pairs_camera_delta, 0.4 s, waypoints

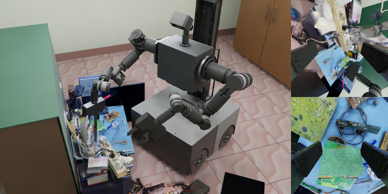R -355 159 1998, -14 78 60, 68 -37 64, 70. L -57 226 1621, -74 57 35, -67 -59 -45, 86. Base. Camera 1324, 0 -83 -56

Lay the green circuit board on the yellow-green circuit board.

R: position x=-88 y=-36 z=+37 rotation rx=+0.0 ry=+13.6 rz=+20.0 grip=-41 | L: position x=+0 y=+0 z=+0 rotation rx=-0.1 ry=+0.0 rz=+0.0 | base forward=+0 left=+0 turn_left=-0.2
